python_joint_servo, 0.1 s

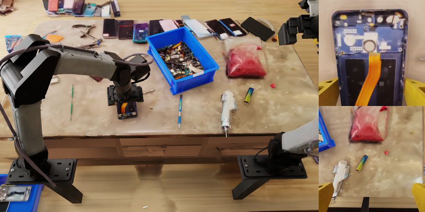R joints -12 78 98 -85 -5 -11, 273 -422 298, 44 0 -90, 1 -100 1, 94. L joints -50 111 71 -43 -12 -56, 269 121 14, 24 5 -97, 14 -99 -2, 75. Camera -251 7 727, 57 -2 -82, -2 -100 1
right.servo_j([-0.204, 1.355, 1.707, -1.479, -0.081, -0.196])
right.gripper.move(0.094)
left.servo_j([-0.865, 1.946, 1.248, -0.753, -0.210, -0.986])
left.gripper.move(0.075)

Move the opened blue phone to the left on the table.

left.servo_j([-0.859, 1.916, 1.293, -0.837, -0.213, -0.979])
left.gripper.move(0.033)
